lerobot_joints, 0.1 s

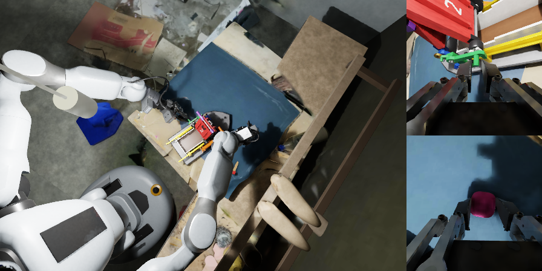R joints 4 90 -68 30 117 -16 40, 761 -63 14, 59 -12 -80, -18 -98 1, 39. L joints -12 -33 86 -83 -21 -23 11, 531 176 72, 39 -70 -60, -83 1 -56, 17. Camera 463 -40 1087, 8 11 -99, 81 -59 0
{"right_j1.pos": 4.2, "right_j2.pos": 89.9, "right_j3.pos": -68.0, "right_j4.pos": 30.1, "right_j5.pos": 116.9, "right_j6.pos": -16.0, "right_j7.pos": 40.1, "right_grip.pos": 40, "left_j1.pos": -12.1, "left_j2.pos": -32.8, "left_j3.pos": 85.7, "left_j4.pos": -83.3, "left_j5.pos": -20.9, "left_j6.pos": -23.4, "left_j7.pos": 10.7, "left_grip.pos": 18}

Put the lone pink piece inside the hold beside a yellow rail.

{"right_j1.pos": 7.1, "right_j2.pos": 79.9, "right_j3.pos": -68.4, "right_j4.pos": 48.4, "right_j5.pos": 116.9, "right_j6.pos": -17.3, "right_j7.pos": 44.2, "right_grip.pos": 0, "left_j1.pos": -12.1, "left_j2.pos": -32.8, "left_j3.pos": 85.7, "left_j4.pos": -83.3, "left_j5.pos": -20.9, "left_j6.pos": -23.4, "left_j7.pos": 10.7, "left_grip.pos": 17}
